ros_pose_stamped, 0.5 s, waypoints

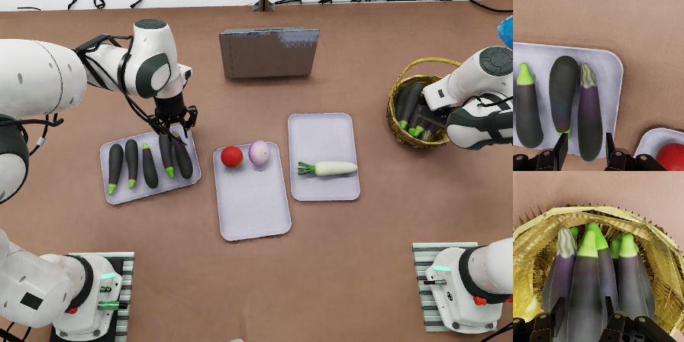R 470 -501 104, 21 -11 -97, 48 88 0, 47. L 406 276 103, -32 3 -95, 29 -95 -13, 45. Camera -28 45 1025, 32 0 -95, -2 -100 0
right_pose: {position: {x: 0.4700, y: -0.5010, z: 0.1045}, orientation: {x: 0.247, y: 0.962, z: -0.029, w: 0.115}}
right_gripper: {position: 0.0472}
left_pose: {position: {x: 0.4063, y: 0.2759, z: 0.1029}, orientation: {x: -0.974, y: -0.158, z: 0.157, w: 0.041}}
left_gripper: {position: 0.0451}

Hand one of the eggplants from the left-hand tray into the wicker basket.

right_pose: {position: {x: 0.4514, y: -0.4405, z: 0.1545}, orientation: {x: 0.243, y: 0.962, z: -0.029, w: 0.122}}
right_gripper: {position: 0.0485}
left_pose: {position: {x: 0.4065, y: 0.2749, z: 0.1034}, orientation: {x: -0.975, y: -0.153, z: 0.155, w: 0.039}}
left_gripper: {position: 0.0453}
